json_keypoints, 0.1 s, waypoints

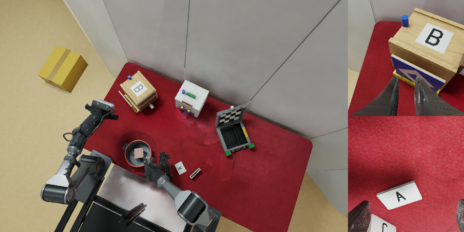R 143 -45 76, 26 -20 -94, 83 54 12, 80. L 289 346 235, 81 8 -57, 9 -100 -1, 14. Camera 99 -110 1290, 24 13 -96, 42 -91 -1
{"right": {"points": [111.6, -20.9, 189.3, 101.6, -71.8, 70.1, 184.6, -17.3, 81.8]}, "left": {"points": [191.3, 337.0, 303.9, 290.7, 329.2, 234.9, 287.5, 363.6, 235.0]}}

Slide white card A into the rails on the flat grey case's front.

{"right": {"points": [108.2, -40.9, 171.8, 109.8, -102.5, 57.3, 180.3, -31.5, 64.0]}, "left": {"points": [191.8, 338.1, 304.9, 290.8, 330.0, 235.5, 288.0, 364.1, 235.9]}}
